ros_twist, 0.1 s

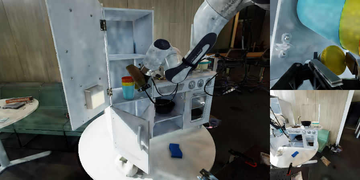R 687 162 -33, 68 0 -73, 72 19 67, 54. Camera -43 549 218, 85 -43 -31, -46 -89 -3

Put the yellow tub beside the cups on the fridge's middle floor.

twist: {linear: {x: 0.001, y: 0.004, z: -0.001}, angular: {x: 0.00, y: 0.00, z: 0.00}}
gripper: {position: 0.019}
